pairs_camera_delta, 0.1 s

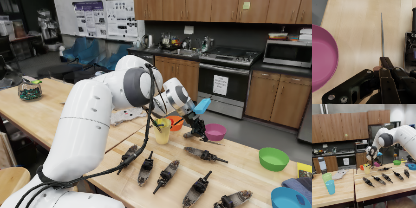R 244 174 1033, 54 84 10, -47 40 -79, 3. Camera 676, -4 -90 -43

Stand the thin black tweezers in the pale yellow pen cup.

position x=-1 y=+0 z=+0 rotation rx=+0.1 ry=-0.1 rz=+0.2 grip=-3
